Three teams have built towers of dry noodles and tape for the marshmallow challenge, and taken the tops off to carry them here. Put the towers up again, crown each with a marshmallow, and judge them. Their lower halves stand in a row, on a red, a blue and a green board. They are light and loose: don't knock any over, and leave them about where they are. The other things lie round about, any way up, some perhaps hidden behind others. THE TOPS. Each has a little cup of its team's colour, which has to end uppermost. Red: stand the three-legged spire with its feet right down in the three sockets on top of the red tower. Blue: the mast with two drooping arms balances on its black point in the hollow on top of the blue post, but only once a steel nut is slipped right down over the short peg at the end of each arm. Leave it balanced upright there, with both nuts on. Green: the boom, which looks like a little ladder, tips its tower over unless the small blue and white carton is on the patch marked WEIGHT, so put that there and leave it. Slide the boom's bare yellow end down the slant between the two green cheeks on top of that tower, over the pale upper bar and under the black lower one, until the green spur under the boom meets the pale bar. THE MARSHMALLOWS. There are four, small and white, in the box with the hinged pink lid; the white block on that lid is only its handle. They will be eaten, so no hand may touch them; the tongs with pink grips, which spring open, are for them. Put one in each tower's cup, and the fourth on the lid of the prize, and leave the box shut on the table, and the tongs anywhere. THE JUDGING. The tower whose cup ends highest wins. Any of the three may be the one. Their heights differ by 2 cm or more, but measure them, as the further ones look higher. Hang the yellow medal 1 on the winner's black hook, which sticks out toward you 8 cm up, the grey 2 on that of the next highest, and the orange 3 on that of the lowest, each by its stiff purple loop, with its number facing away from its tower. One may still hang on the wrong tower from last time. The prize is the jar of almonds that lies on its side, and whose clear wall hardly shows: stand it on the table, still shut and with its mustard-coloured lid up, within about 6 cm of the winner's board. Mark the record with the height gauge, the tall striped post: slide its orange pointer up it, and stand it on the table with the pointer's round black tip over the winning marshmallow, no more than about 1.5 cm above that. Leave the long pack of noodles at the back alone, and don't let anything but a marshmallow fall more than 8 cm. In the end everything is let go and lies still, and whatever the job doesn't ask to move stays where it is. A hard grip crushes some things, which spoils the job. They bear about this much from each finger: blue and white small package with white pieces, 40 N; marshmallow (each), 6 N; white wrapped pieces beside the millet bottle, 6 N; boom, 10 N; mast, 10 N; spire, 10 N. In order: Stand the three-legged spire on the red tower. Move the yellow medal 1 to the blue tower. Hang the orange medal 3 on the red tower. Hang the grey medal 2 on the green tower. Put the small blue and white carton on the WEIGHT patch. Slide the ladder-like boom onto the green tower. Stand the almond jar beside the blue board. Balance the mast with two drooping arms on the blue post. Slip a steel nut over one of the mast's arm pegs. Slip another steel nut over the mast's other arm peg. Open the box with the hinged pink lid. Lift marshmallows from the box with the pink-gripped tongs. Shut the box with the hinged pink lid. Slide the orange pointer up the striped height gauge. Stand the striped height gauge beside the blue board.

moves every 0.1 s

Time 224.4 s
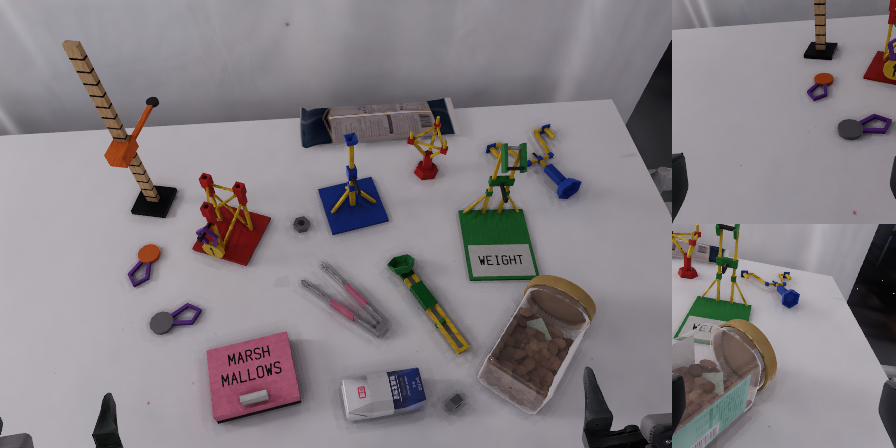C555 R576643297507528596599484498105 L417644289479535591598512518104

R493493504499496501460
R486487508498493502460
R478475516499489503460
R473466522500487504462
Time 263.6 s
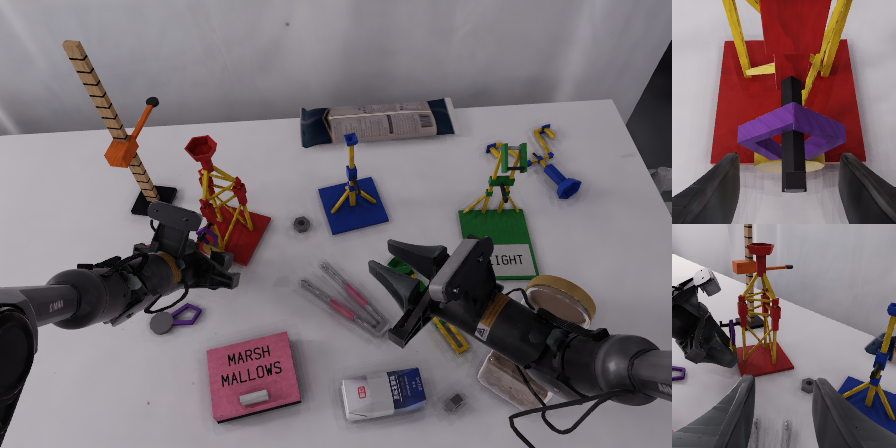C555 R507637331424513564565501576030 L445674356525570566593500464048

L500501500500500500490
L500500499500500500490
L500500499500500500490
L500500499500500500490
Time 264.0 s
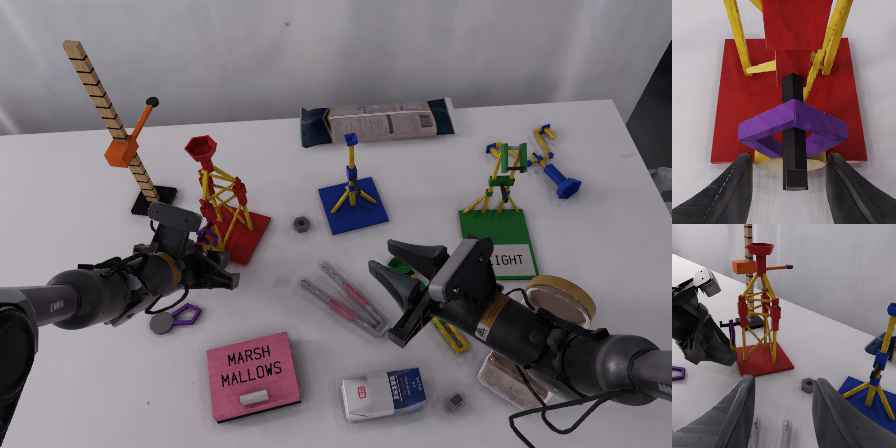C555 R507637331424513564565501576030 L445674356525570566593500465034

L500500500500500500490
L500500500500500500491
L500499500500500500495
L500500500500500500495
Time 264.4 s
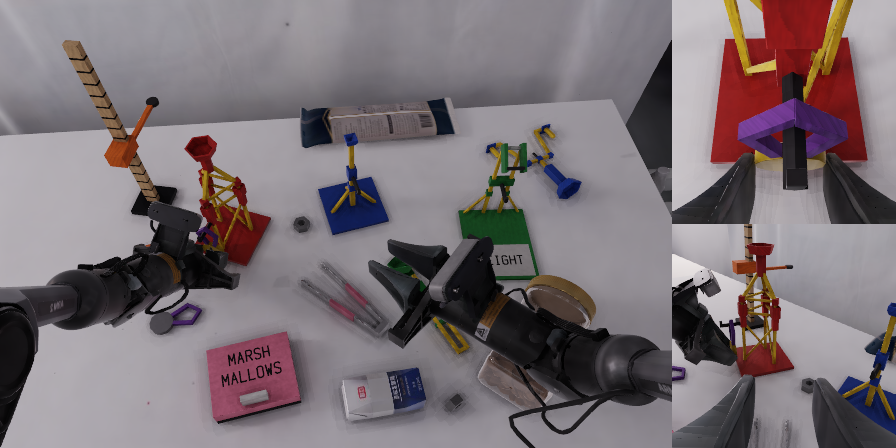C555 R507637331424513564565501576030 L445674356525570566593500465033

L500500500500500500495
L500499500500500500505
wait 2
L500496500
L500493500
L500491500
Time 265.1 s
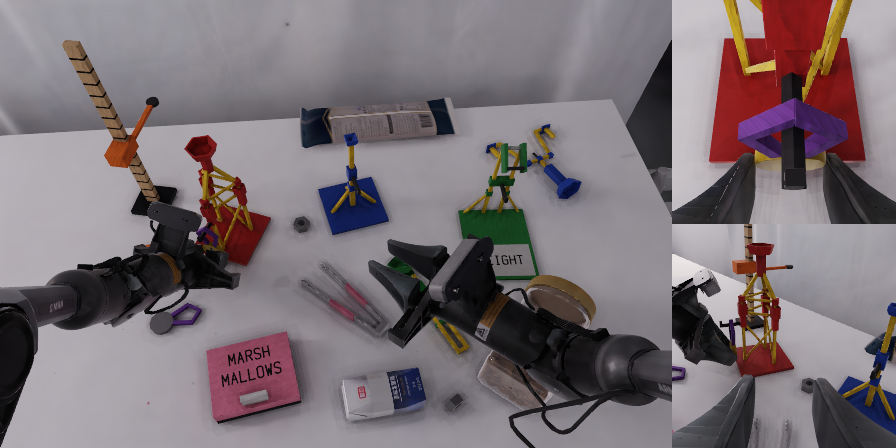C555 R507637331424513564565501576030 L445674355526570566594499465033

L499489500
L498489501
L497490502
L497492502
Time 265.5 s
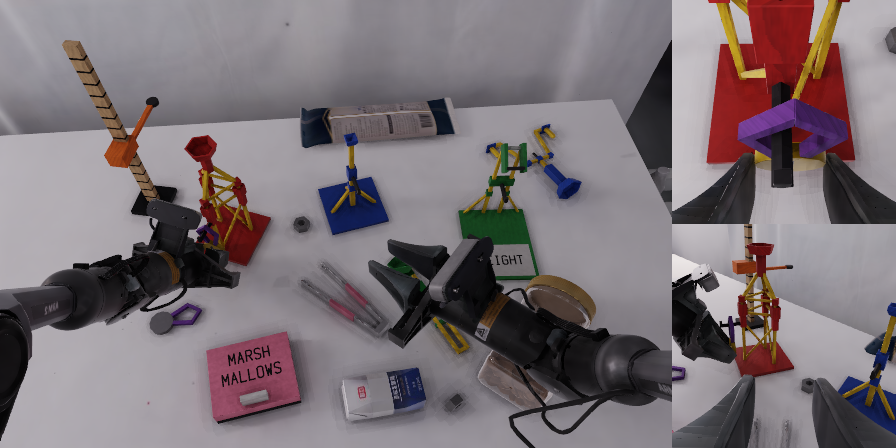C555 R507637331424513564565501576030 L446672355527571566593498464033

L497493503
L497493503
L497494504
L497494504
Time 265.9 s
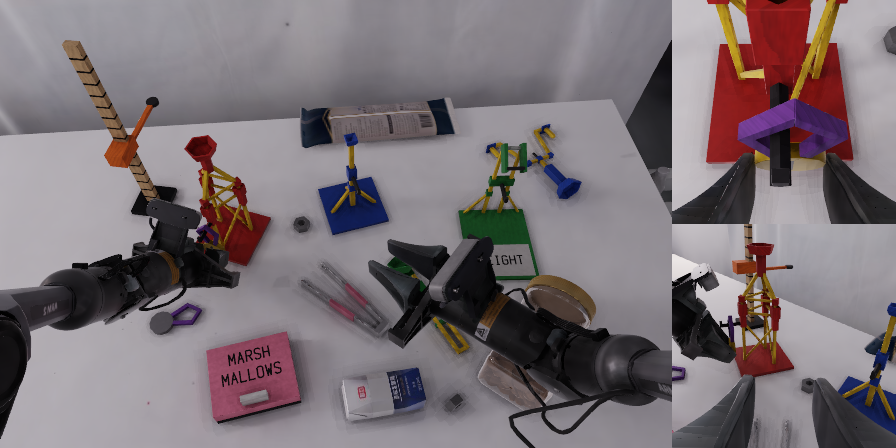C555 R507637331424513564565501576030 L446672355527571566593498464033

L497494504
L497494503
L497494503
L497494503
L497495503
L497495503
L497495503
L497495503
L497495503
L494491505
L492488507502499502500
L493490505
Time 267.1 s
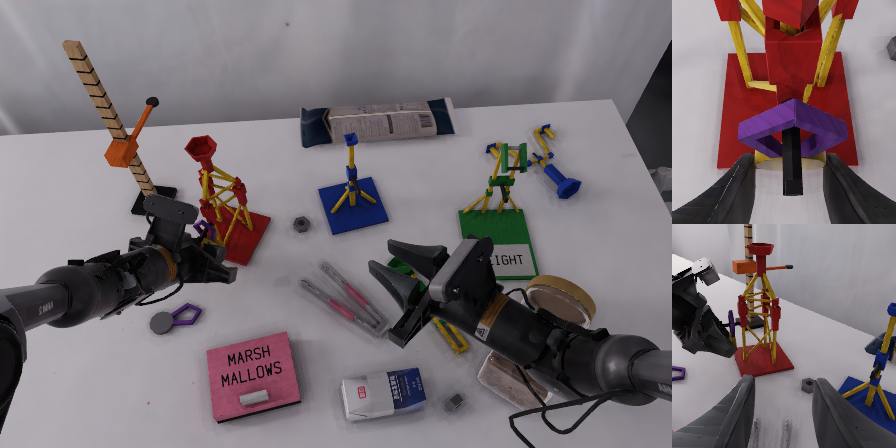C555 R507637331424513564565501576030 L445670356526570566593500464033

L494493502500499500500
L497499500
L499502499499500499500
L500502499
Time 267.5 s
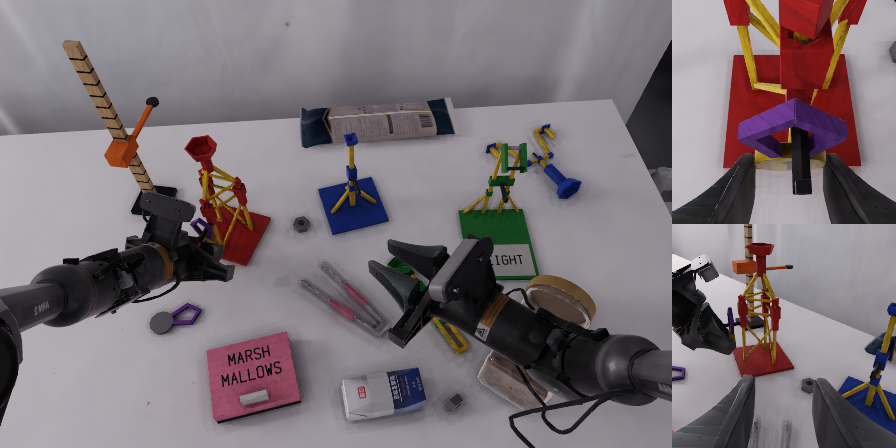C555 R507637331424513564565501576030 L444669356526570566593499464033

hold
hold
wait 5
L501502499
L500502499
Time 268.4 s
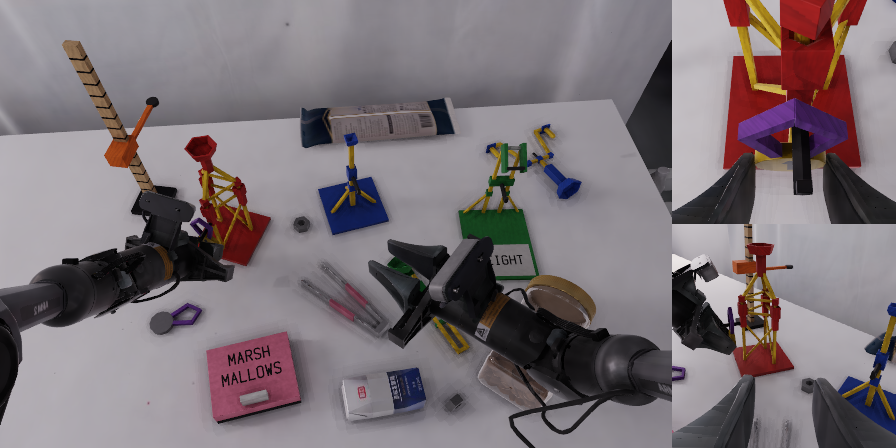C555 R507637331424513564565501576030 L444669356526570566593499464033

hold
hold
hold
L502502499
L503503499
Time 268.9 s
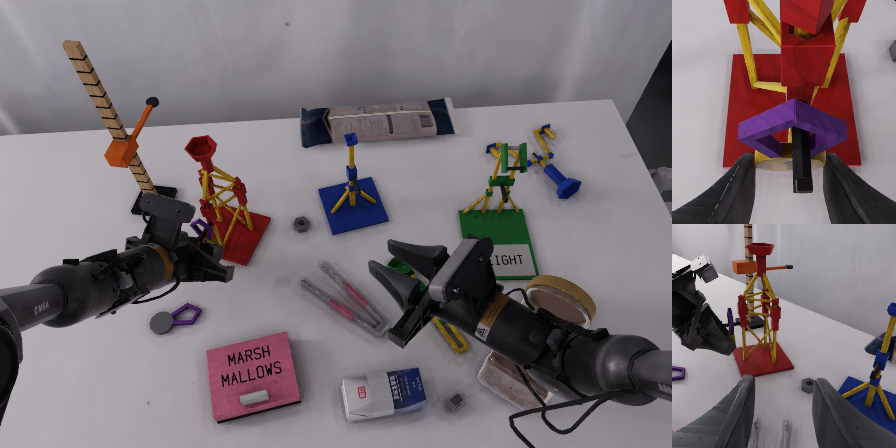C555 R507637331424513564565501576030 L444670356526570566593499464033

L504503499
L504503499
L504502499
L504501499
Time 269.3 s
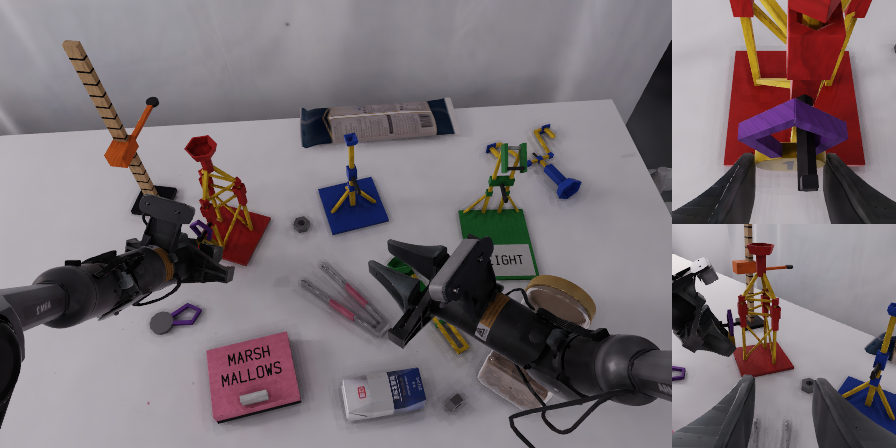C555 R507637331424513564565501576030 L444670356525570567594499465033

L504501499
L504501499
L504501499
L504501499
L504500499
